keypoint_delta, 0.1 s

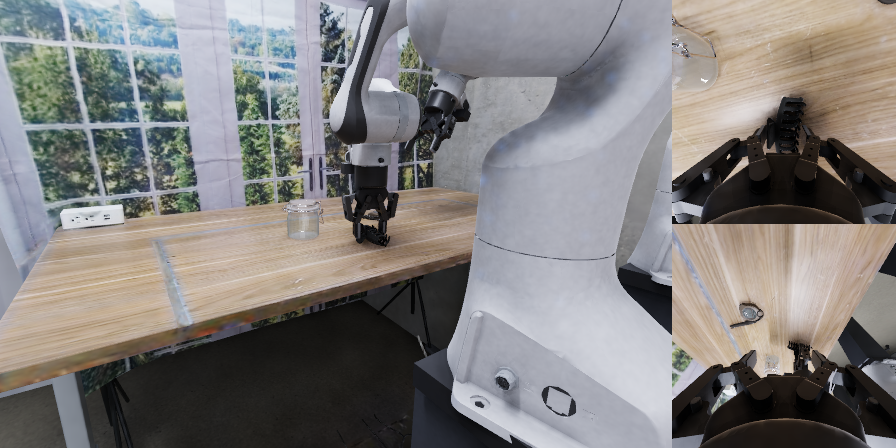R 231 39 978, -42 87 -27, 54 -1 -84, 85. L 81 222 799, 0 100 -1, 94 0 35, 53. Camera 250, 0 25 97, 100 0 0

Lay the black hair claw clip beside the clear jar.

R500500500500500500500500500 L501498499463501487535501514
